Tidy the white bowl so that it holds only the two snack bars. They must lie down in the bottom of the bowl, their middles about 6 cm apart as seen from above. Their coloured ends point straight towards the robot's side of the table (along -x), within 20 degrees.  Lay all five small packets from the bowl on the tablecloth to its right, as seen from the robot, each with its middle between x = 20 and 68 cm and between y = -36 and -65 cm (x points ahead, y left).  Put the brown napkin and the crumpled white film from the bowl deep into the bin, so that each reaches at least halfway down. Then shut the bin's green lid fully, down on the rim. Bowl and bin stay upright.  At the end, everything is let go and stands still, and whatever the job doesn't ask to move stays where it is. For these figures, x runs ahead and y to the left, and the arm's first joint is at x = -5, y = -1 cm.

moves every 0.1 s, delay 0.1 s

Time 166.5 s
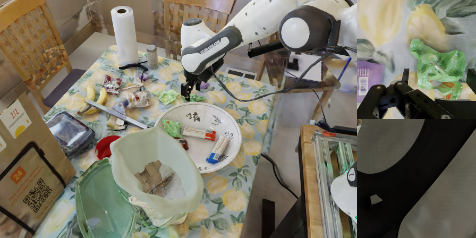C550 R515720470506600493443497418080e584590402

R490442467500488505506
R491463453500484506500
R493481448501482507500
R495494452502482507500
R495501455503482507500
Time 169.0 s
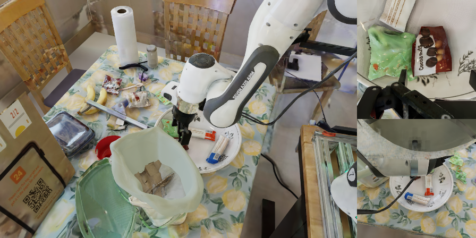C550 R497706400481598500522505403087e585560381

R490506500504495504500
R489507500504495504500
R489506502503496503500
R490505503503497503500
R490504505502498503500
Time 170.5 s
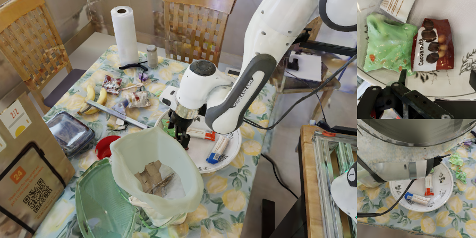C550 R494708400477597503528510405087e582562379

hold
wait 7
R502502501500500497460
R504505503499499495460
R506509505499498491460
R506512507499497489460
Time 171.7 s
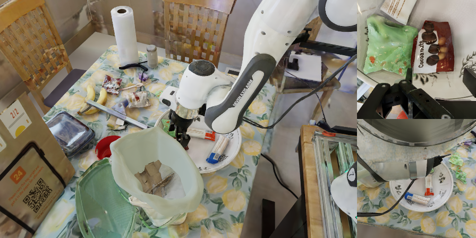C550 R495709400479598503529509405067e582562380

R502510505498498491460
R499512502498499493460
R499512500497499494460
R499513499497499495469
R498511498497499496479
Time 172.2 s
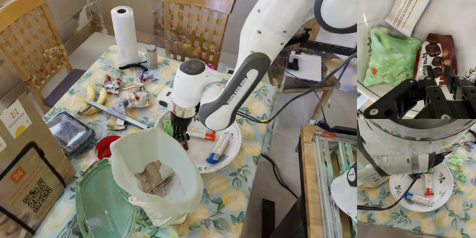C550 R497712403489599503533507406017e581564381

R497511498497500497489
R497511497498501498500
R497510497
R498508497
R497505498
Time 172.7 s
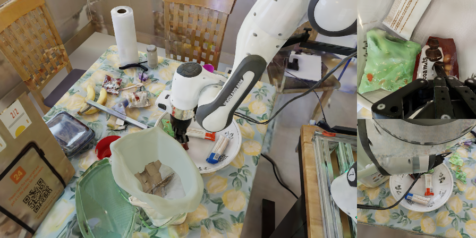C550 R497715403491600502534505406000e580567382

R497503498
R497502499
R497502498
R497502498
R498502498
R499502498
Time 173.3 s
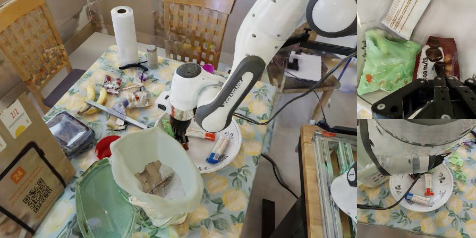C550 R497716403491600502534504406000e579567382

R499501498
hold
hold
hold
hold
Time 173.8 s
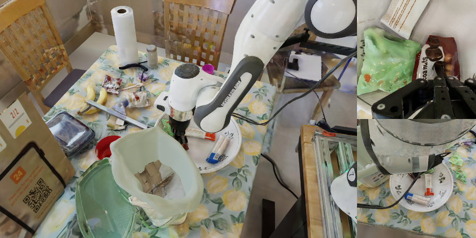C550 R496717402492600501534504406000e579568382

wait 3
R501501500
R501502500
R502503499
R504503497
R507503494
R510503491
R512502489
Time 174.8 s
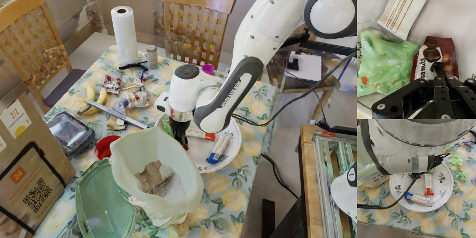C550 R497717401492600500532503405000e579568382

R512500489
R513499489
R512498491
R513498491
R513498492
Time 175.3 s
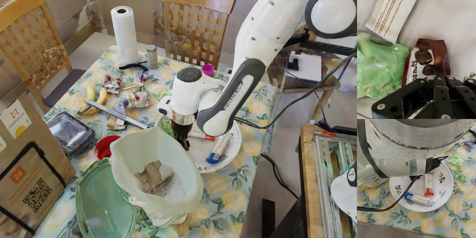C550 R499718398493600499532502405000e579568382

R514497492
R512496495
R511496498
R508494501502498501500
R506493503503498501500
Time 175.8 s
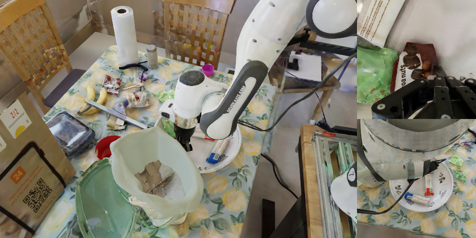C550 R501719395493600498532500405000e579567381

R505493503503498501500
R505493503503498501500
R505494502502499501500
R504496501
R502498501
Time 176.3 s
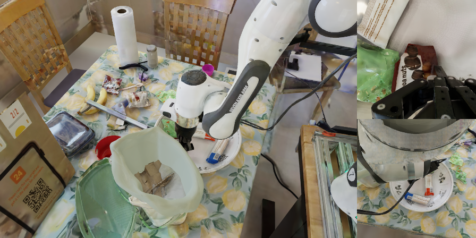C550 R502718396493600500533502406000e579566381

hold
hold
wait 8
R497496502
R496490504
R489489512
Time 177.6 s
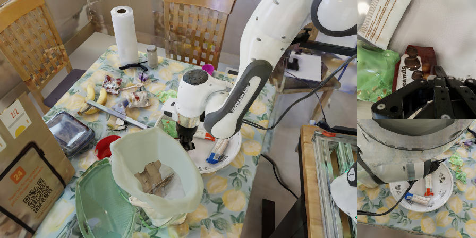C550 R502717396492600501533503406000e580565380

R485489517
R486491518
R489496514
R491501510
R494507504497498499500
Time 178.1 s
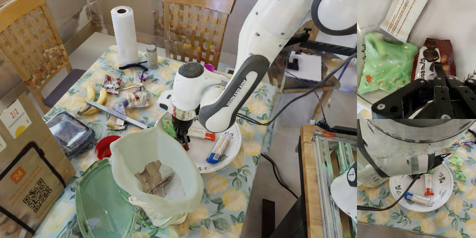C550 R498714402491600503531506405000e580565381

R495512501497498499500
R497513499497498499500
R497512499497498499500
R498509498498498499500
R499507498498497500500
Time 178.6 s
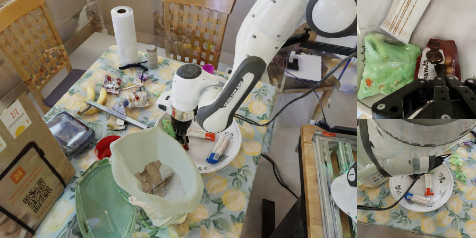C550 R498717403492600502531505405000e579567382

R501505496
R503504495
R502503495
R502502496
R502502497
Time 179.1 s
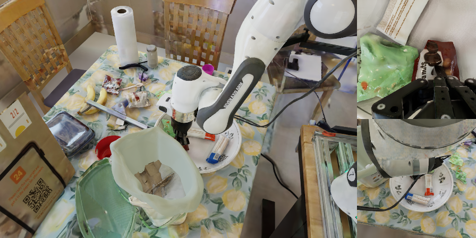C550 R498718402492600502531504405000e579568382

R502502497
R502502497
R501502497
R501502497
R501502498
R501501498
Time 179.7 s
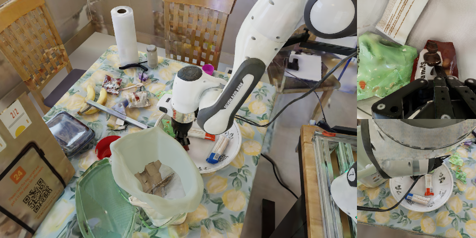C550 R498718402492600501533504406000e579568382

hold
hold
hold
hold
hold
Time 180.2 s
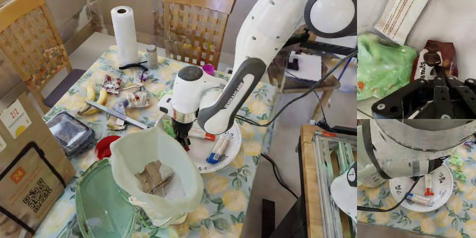C550 R499718401492600501534503406000e579568383

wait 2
R500502499
R500503499
R502504497
R503504496
R506504493
R509504491
R511504490
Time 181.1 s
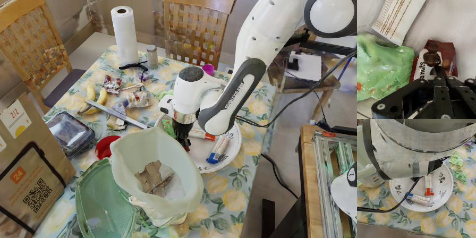C550 R499719401491600500534503406000e579568383

R513504489
R514503489
R515503489
R516503489
R515503490502501497500
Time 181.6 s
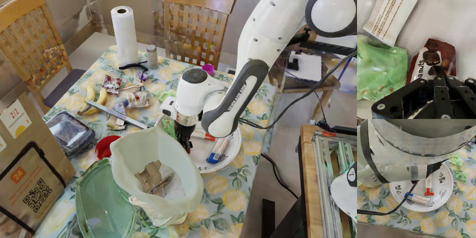C550 R500719398490599499534503406000e579568383

R514503492502501497500
R512503494502502497500
R511503495502502497500
R510503496502502497500
R510503497502502497500
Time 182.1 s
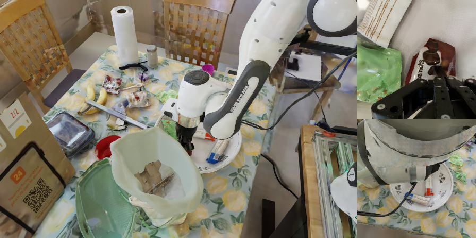C550 R501719396490599499534502406000e579567382

R509503497502501498500
R508503498
R508503499
R507503499
R507503500
